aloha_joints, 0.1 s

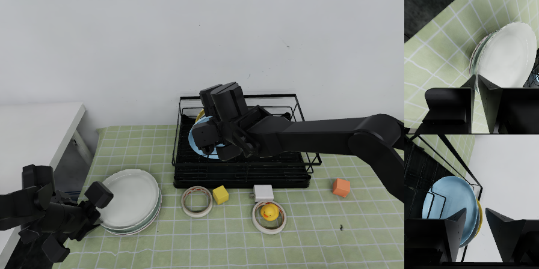R joints 36 124 84 8 14 -84, 502 22 197, 80 30 -52, 47 22 85, 36. L joints 19 100 41 -19 19 -29, 292 336 57, 29 -25 -93, 66 -65 38, 3. Camera 27 56 663, 67 -1 -74, -6 -100 -4
[0.325, 1.748, 0.709, -0.325, 0.335, -0.502, 0.03, 0.632, 2.161, 1.463, 0.135, 0.240, -1.463, 0.42]

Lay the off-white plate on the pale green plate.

[0.331, 1.773, 0.708, -0.309, 0.346, -0.474, 0.00, 0.628, 2.215, 1.512, 0.149, 0.243, -1.467, 0.42]
